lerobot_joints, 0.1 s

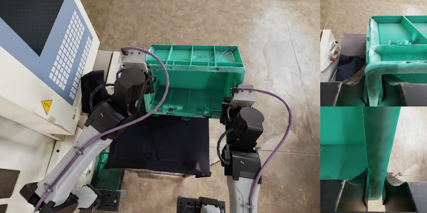R joints -4 65 68 -24 4 -8, 363 -268 312, 93 -12 -35, -7 -99 15, 19. L joints -32 90 99 -27 -24 -17, 427 34 371, 95 -11 -29, -7 -99 15, 18. Camera 78 -36 906, 40 2 -92, 9 -100 1
{"right_j1.pos": -3.5, "right_j2.pos": 64.6, "right_j3.pos": 68.2, "right_j4.pos": -23.9, "right_j5.pos": 3.6, "right_j6.pos": -7.9, "right_grip.pos": 22, "left_j1.pos": -31.8, "left_j2.pos": 90.4, "left_j3.pos": 99.3, "left_j4.pos": -27.4, "left_j5.pos": -23.9, "left_j6.pos": -17.1, "left_grip.pos": 21}

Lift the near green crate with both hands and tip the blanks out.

{"right_j1.pos": -3.2, "right_j2.pos": 59.3, "right_j3.pos": 68.4, "right_j4.pos": -35.2, "right_j5.pos": 1.1, "right_j6.pos": -5.3, "right_grip.pos": 0, "left_j1.pos": -35.6, "left_j2.pos": 88.3, "left_j3.pos": 104.3, "left_j4.pos": -42.9, "left_j5.pos": -29.3, "left_j6.pos": -19.0, "left_grip.pos": 0}
